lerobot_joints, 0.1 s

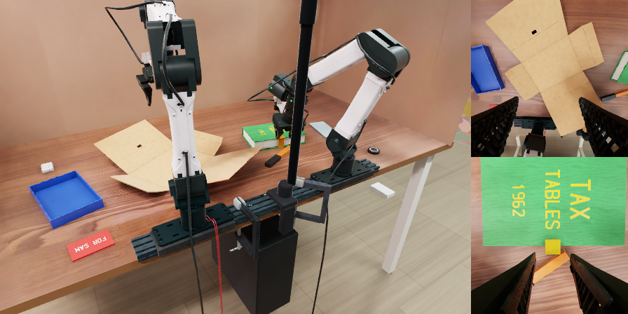R joints 19 70 34 -33 11 28, 245 -202 58, 39 -7 -92, -20 -98 0, 46. L joints -13 93 101 -89 -3 -13, 303 200 249, 17 1 -99, 4 -100 -1, 88. Camera -592 453 565, 76 -42 -49, -48 -88 0
{"right_j1.pos": 18.7, "right_j2.pos": 69.8, "right_j3.pos": 33.9, "right_j4.pos": -33.2, "right_j5.pos": 11.0, "right_j6.pos": 27.6, "right_grip.pos": 52, "left_j1.pos": -12.7, "left_j2.pos": 93.0, "left_j3.pos": 100.6, "left_j4.pos": -88.5, "left_j5.pos": -3.4, "left_j6.pos": -13.3, "left_grip.pos": 100}

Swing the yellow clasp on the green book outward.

{"right_j1.pos": 18.2, "right_j2.pos": 71.4, "right_j3.pos": 32.7, "right_j4.pos": -31.4, "right_j5.pos": 10.7, "right_j6.pos": 27.0, "right_grip.pos": 52, "left_j1.pos": -12.7, "left_j2.pos": 93.0, "left_j3.pos": 100.6, "left_j4.pos": -88.5, "left_j5.pos": -3.4, "left_j6.pos": -13.3, "left_grip.pos": 100}
